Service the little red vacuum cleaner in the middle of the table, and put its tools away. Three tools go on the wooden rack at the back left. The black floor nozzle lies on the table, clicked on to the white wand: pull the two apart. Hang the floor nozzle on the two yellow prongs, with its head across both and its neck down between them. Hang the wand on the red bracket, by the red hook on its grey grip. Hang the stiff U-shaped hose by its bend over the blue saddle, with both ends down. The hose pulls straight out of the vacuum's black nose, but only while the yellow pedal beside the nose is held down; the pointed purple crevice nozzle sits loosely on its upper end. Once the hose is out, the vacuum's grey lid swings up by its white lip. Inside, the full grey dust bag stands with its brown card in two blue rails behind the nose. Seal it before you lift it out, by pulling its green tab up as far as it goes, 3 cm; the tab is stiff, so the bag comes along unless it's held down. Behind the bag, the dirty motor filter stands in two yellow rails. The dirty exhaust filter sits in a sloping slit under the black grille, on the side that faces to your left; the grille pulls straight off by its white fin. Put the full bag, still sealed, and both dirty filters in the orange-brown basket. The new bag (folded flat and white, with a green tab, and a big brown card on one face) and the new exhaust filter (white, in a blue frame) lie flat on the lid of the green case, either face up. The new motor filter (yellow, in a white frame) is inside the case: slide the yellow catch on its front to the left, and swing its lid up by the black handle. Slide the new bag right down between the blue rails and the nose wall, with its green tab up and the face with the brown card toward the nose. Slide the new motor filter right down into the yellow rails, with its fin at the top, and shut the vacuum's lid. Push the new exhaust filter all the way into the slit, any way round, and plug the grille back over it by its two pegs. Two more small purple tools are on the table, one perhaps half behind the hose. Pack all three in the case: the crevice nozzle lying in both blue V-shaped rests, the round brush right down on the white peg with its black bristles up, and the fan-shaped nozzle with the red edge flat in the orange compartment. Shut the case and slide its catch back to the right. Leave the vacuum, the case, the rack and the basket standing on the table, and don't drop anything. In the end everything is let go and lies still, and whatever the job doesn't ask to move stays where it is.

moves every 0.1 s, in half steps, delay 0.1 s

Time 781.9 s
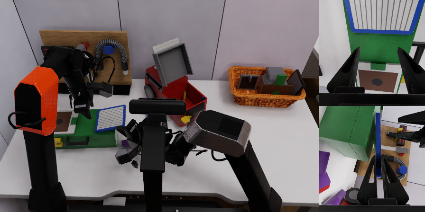C546 R462694410419520555476403500008 L435687423514598510503510401056

R522460482501500506493
R507462493503500508493
R499470498504500510493
R498474497504500507493
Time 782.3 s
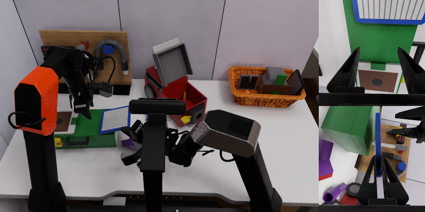C546 R464692408419520555476403501008 L435687423514598510503510401056

R499476498504500507493
R499476498503500508493
R497480499501500506493
R499488498
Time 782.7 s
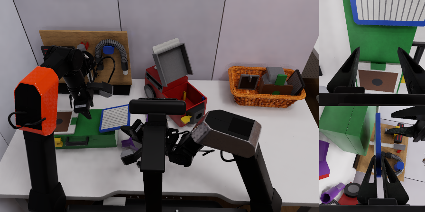C546 R464690408419518555478402500008 L435687423514598510503510401056

R499494498
hold
hold
hold
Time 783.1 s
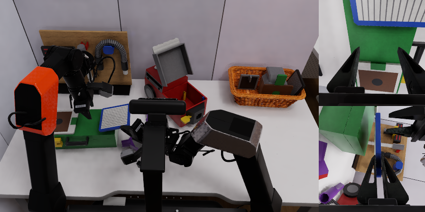C546 R464689408418518555478402500008 L435687423514598510503510401056

L523496521503494486495
L545492543504486472495
R501500528499520506493 L568482568509478457489
R502500553496540509493 L579476582512474448491
R501496574495554515493 L586472585515476444486
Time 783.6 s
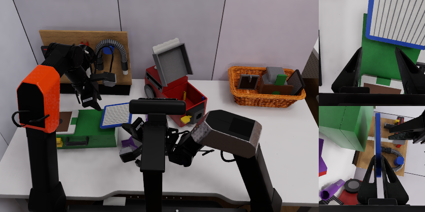C546 R466687413427515566483401503008 L447682433539590519520512403044

R501500582493560516493 L588474582513476445490
R505500591493564516493 L586468578514476447491
R507502595493566516493 L585462572516478446495
R506502593493564516493 L581470565513480449500
